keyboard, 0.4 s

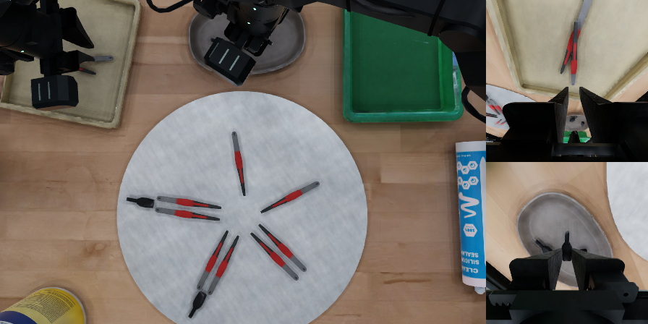R 11 656 205, -5 100 3, -53 -1 -85, 13. L -241 654 176, 32 95 1, -7 1 100, 17. Camera 704, -1 100 2, 100 1 0

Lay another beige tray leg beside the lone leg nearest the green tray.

R> d6 r1 s29 e1 x13 L> d3 f18 w1 z6
